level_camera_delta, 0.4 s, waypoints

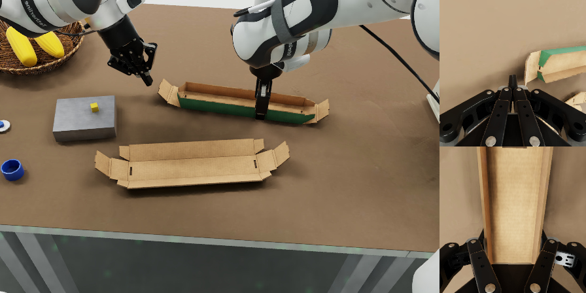R 129 713 761, 1 100 0, -13 0 -99, 63. L -142 673 801, 42 90 -9, 90 -43 -12, 1. Camera 721, 3 75 66, 100 -4 0

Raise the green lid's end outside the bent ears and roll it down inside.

R500500500500500500494 L529528501503502495501
